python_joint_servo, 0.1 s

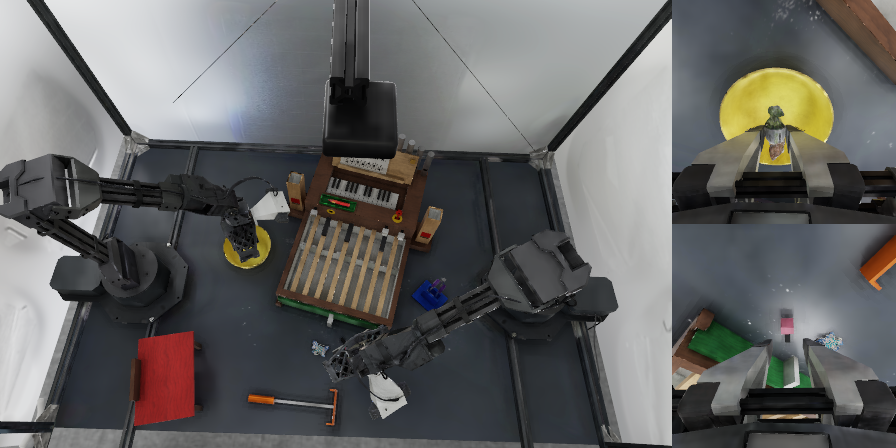R joints 24 25 6 -15 57 -89, -144 -44 57, 17 12 -98, -55 83 0, 30. L joints 23 -5 45 3 50 -2, 103 229 68, 0 0 -100, -91 -41 0, 20. Camera -283 6 998, 43 0 -90, 4 -100 2
right.servo_j([0.412, 0.442, 0.105, -0.268, 0.988, -1.557])
right.gripper.move(0.030)
left.servo_j([0.408, -0.087, 0.781, 0.049, 0.880, -0.036])
left.gripper.move(0.020)

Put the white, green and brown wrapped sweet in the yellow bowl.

right.servo_j([0.412, 0.442, 0.103, -0.268, 0.988, -1.557])
left.servo_j([0.405, -0.077, 0.777, 0.048, 0.877, -0.026])
left.gripper.move(0.000)
